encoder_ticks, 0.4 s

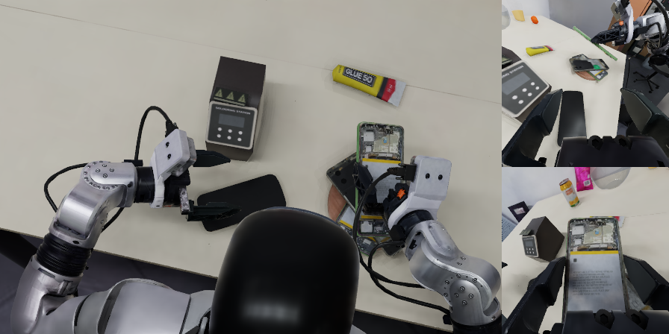R joints -13 -38 -3 -41 93 52 -42, 295 -97 120, 79 42 -44, 27 -89 -36, 76. L joints 3 50 18 -31 -49 45 -57, 221 113 127, 33 -90 -29, -87 -40 27, 82. Camera -68 12 955, 36 9 -93, 23 -97 0
1898,1616,2013,1576,3106,2645,1574,76,2078,2614,2254,1692,1493,2558,1394,82

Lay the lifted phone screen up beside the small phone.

1919,1615,1906,1621,3063,2608,1896,35,1970,2557,2272,1769,1380,2575,1386,83
